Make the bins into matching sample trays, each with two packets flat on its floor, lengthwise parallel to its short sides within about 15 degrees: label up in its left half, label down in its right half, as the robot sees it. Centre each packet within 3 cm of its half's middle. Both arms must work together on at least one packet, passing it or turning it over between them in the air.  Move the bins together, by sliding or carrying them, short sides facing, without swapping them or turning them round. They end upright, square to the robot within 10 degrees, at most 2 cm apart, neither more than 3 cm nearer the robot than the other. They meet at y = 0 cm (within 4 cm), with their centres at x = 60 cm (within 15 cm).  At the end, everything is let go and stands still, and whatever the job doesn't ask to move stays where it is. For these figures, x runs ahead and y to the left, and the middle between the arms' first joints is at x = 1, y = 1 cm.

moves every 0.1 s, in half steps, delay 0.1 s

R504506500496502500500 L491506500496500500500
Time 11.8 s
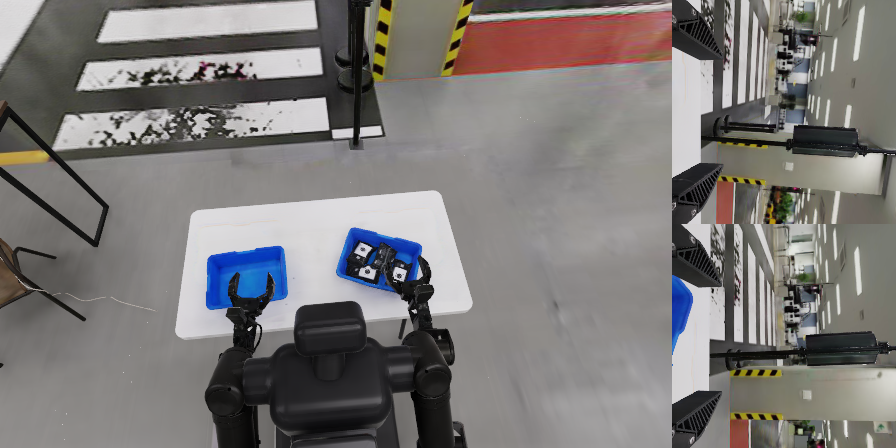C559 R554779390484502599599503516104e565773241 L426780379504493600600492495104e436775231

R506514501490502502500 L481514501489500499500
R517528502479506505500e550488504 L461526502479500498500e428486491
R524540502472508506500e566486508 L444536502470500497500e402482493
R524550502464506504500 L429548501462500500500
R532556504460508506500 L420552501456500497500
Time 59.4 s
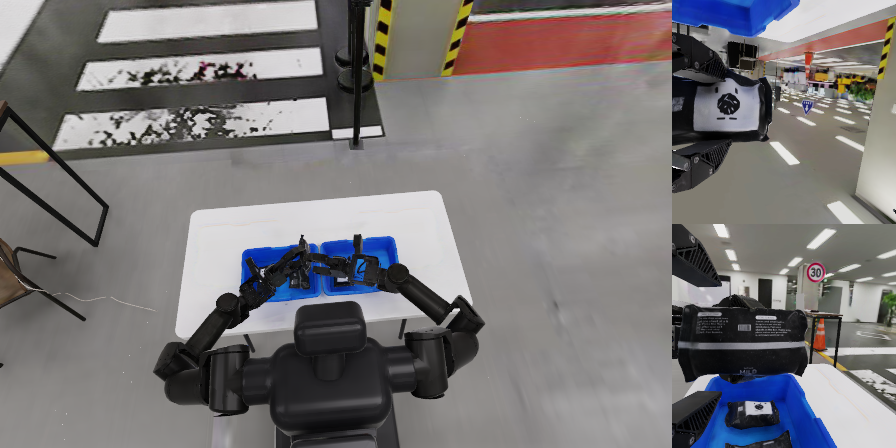C559 R465791385405520522521598503103e590770317 L471789397578482560479402498061e387770289

R499498502500500500460
R497498501500500500460
R497498501500500500460
R497498501500500500460 L504500497
R497498501500500500460 L504500497
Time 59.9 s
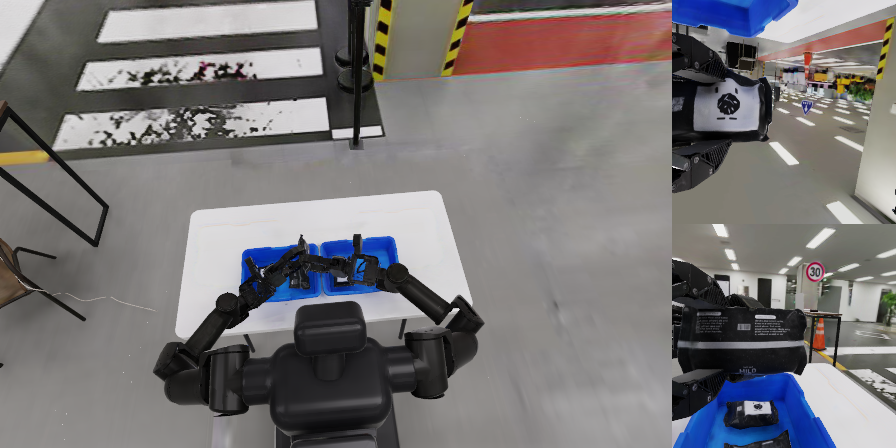C559 R465791386405520522522598503061e589770318 L471789397578483560479402498061e386770289

R498498499499500502460 L504500497
L504500497
L504500497
L504500497
L504500497
L504500497
L504500497
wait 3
L503500499500502500540
L503500499500502500540
L503500499498500499540
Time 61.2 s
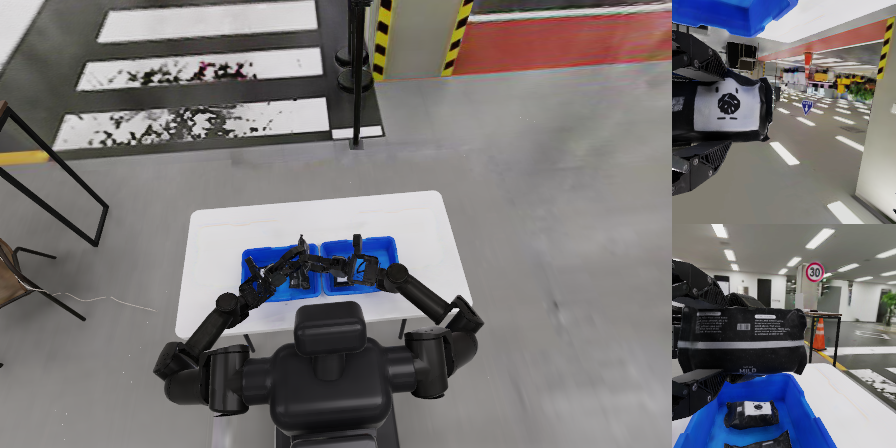C559 R465791386405520522521598502061e589770318 L471789397578483560479402498072e387770289

L494502503500498500523
L495500502500498500509
L495500504
hold
hold
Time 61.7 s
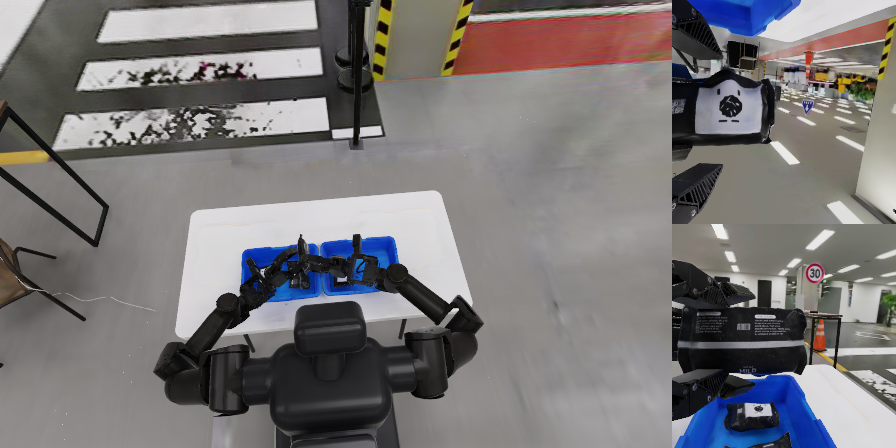C559 R464791385404520522521598502061e589770318 L472789397578482560479402498105e386770289

hold
R504500505 L489502492
R506500506 L479504484
R523504512501500494490 L464510474498502508500
R537506515502502488490 L457514466498502512500
R561516521504502475490 L455518469498502526500
R576524518504500468490 L463522471496502534500
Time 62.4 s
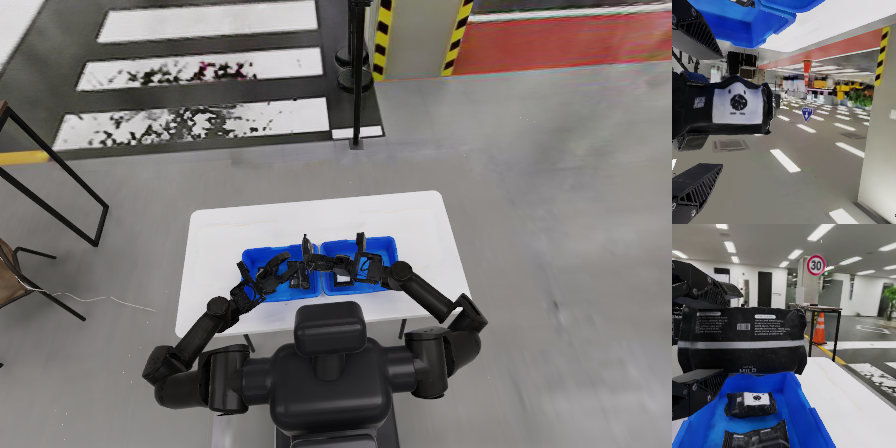C559 R470793387406526522527596503061e592767318 L464792392579489560487401500105e380764285

R592532519504500459490 L467518480497504544500
R597538518507502454490 L474520484495504547500
R600538517508500452490 L477516488495504547500
R601538515506500451490 L480516487495504547500
R600538517505500453490e521470502 L479518489495504547500e480460496
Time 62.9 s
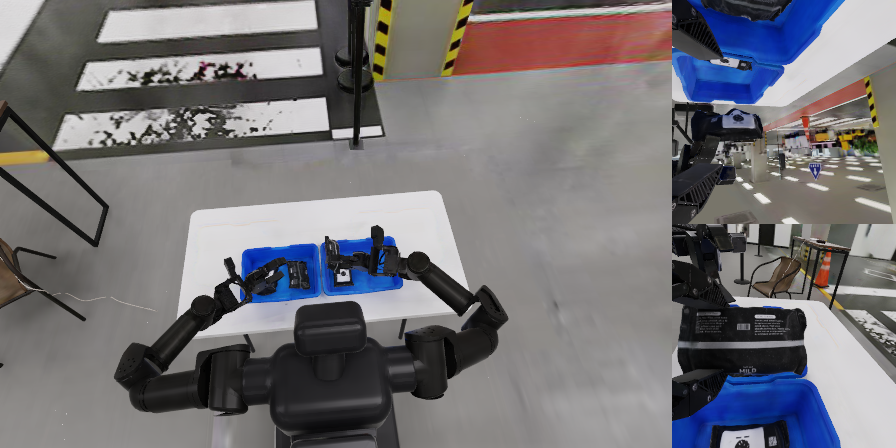C559 R494803390423559524562578506061e602756319 L455799388578525558527404505105e370750282

R597540513505500453490e515478501 L479516489496504546500e485466499
R600540517505502453490 L479516489495504547500
R600538517505500453490 L479518489495504547500
R599540514506500451490 L480514491498504546500
R599542514506500451490 L478516490495504547500
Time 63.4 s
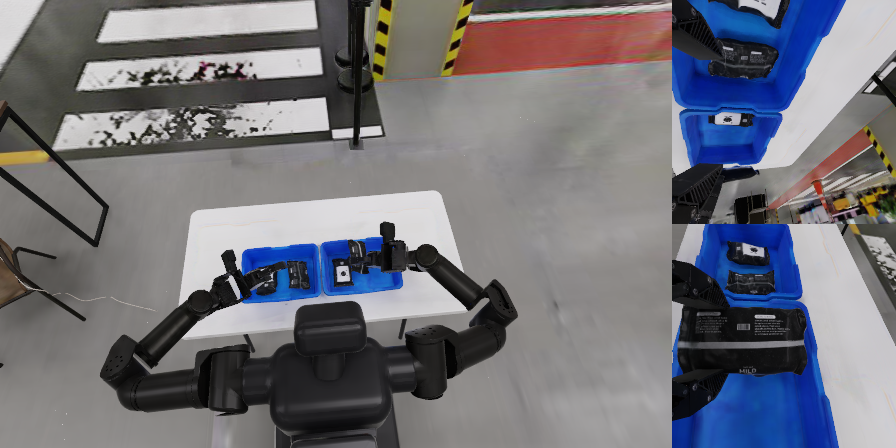C559 R520814393455586526589544508061e606750321 L447805385560559554566425509105e367742283

R583552510505500453490 L479516489495506547500
R571562511504500454490 L481516490495506547500
R541578504502500462490 L483518489495504547500
R523588503503500470490 L484516492496506546500
R505592498500500482490 L487514491496506541500
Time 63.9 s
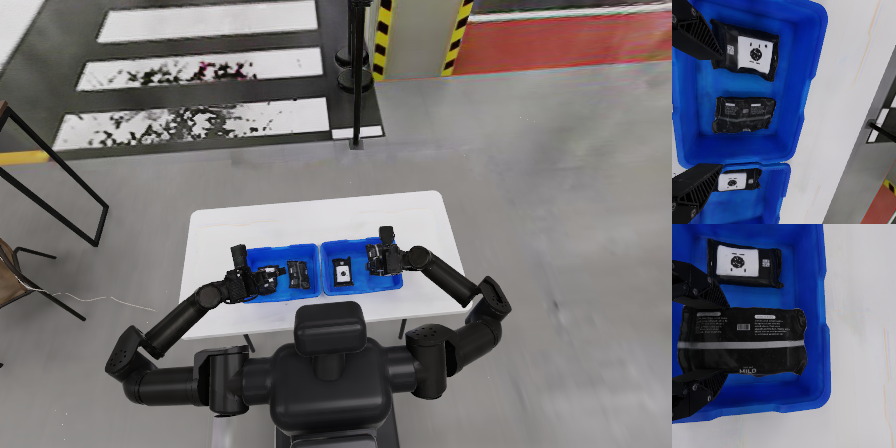C559 R538830396492595531599506509061e603752323 L439811383528583549592462510105e368744288

R502590496499500493490 L488512493496504537500
R500572496e475536491 L497508494497504523500
R502554496e480530491 L499504497500502513500
R496532498 L498502499499502506500
R500516500 L504502497
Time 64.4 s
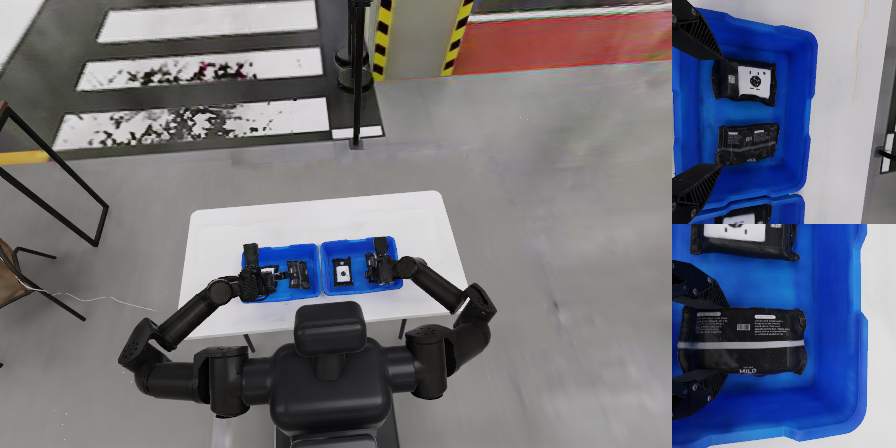C559 R539847396497595531600500510061e597760323 L436813382509588546599486509105e372749294

R499506502500502500523
R500504500500502500523
R498502499500500500521
R498502499500500500509
hold
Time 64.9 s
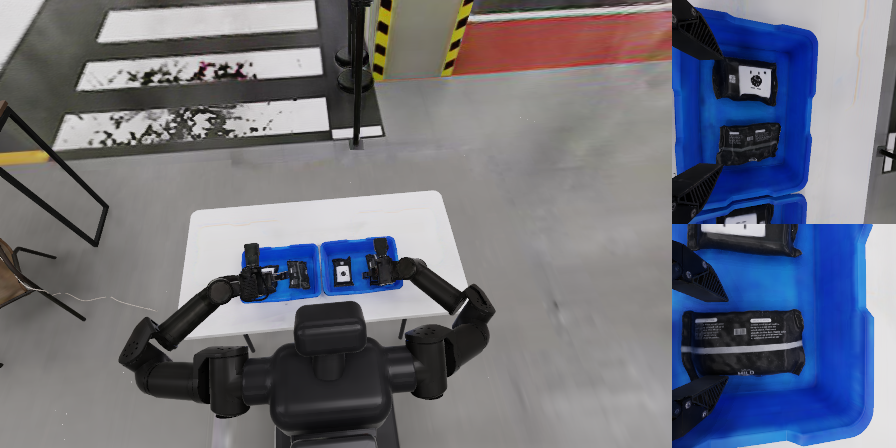C559 R539849396497595531600500509082e596760323 L436813381509589546599486508105e372750294

hold
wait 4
R500494500
R501486498
R499466497
R504450497
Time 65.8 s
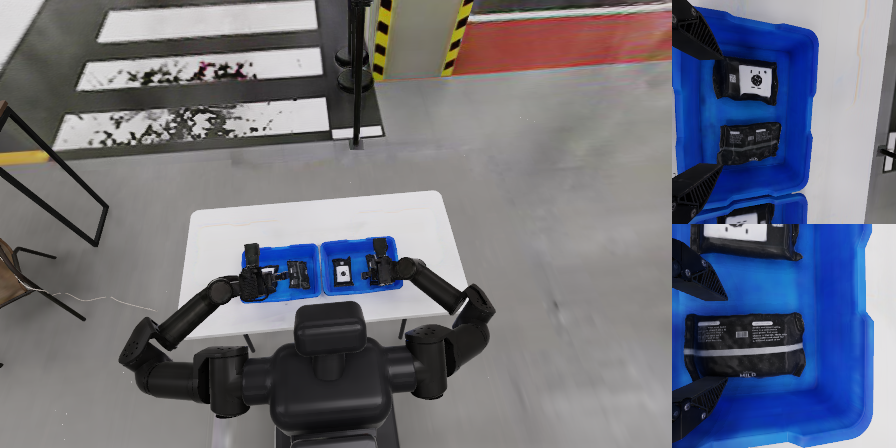C559 R538847395497595530600500509083e597760323 L436813381509589546599486508105e372750294

R499430497
R496418495
R488408496
R484402496
R486408497
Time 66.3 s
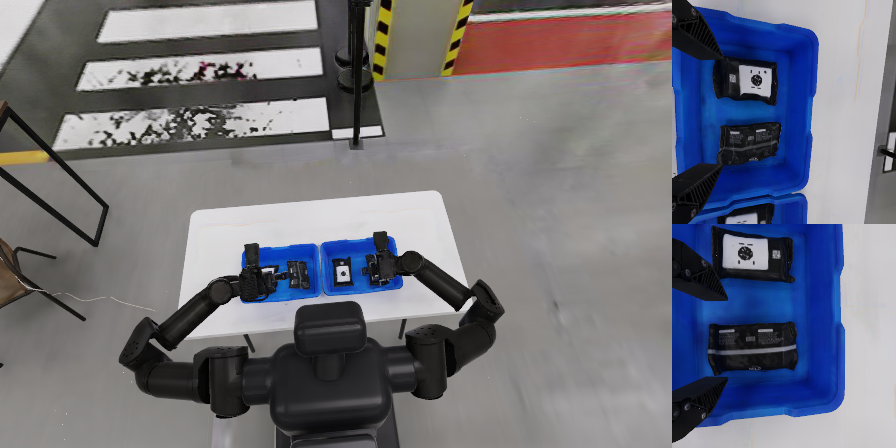C559 R537829392497595530600500509083e600755323 L436813381509589546599486508105e372750294

R488418498
R493442501
R495460502
R499480502
R501490503e505486507
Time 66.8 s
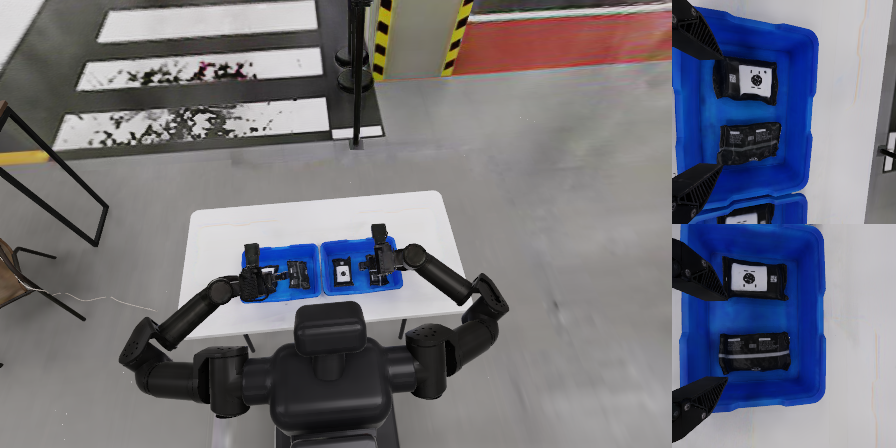C559 R534815391497595530600500509083e602752325 L436813381509589546599486508105e372750294

R501496503e503486506
hold
hold
hold
hold
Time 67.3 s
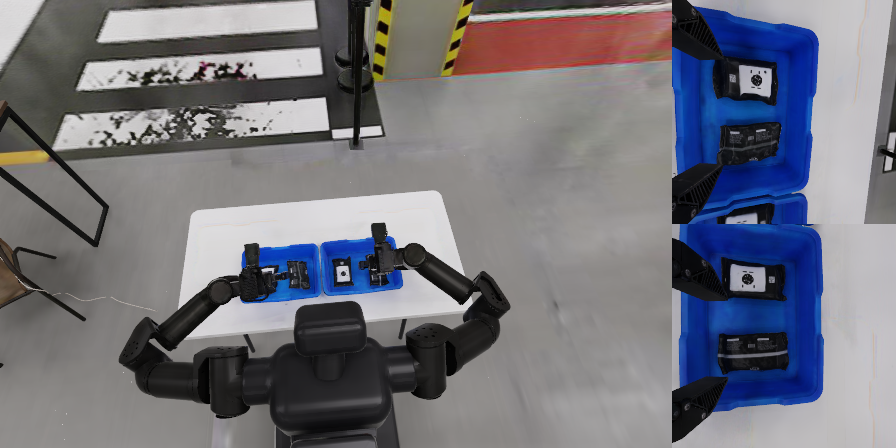C559 R534814392497595531600500509083e602750326 L436813381509589546599486508105e372750294

hold
hold
hold
hold
hold
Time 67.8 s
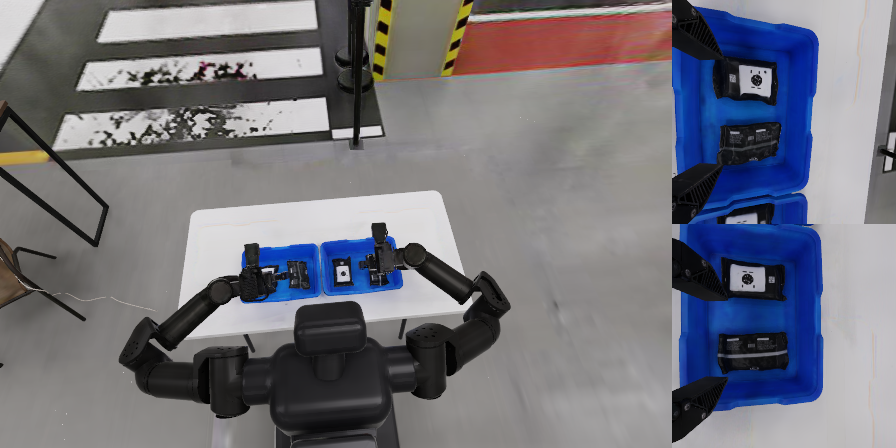C559 R534814392497595531600500509083e602750326 L436813381509589546599486508105e372750294

hold
hold
hold
hold
hold
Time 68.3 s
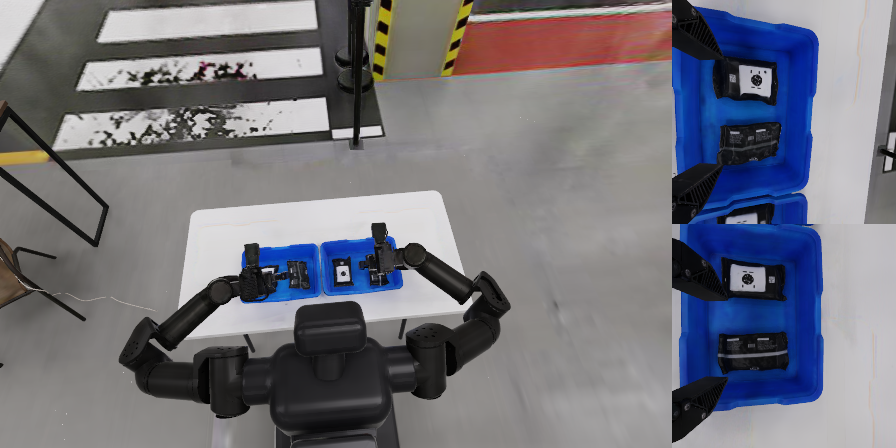C559 R534814392497595531600500509083e602750326 L436813381509589546599486508105e372750294

done
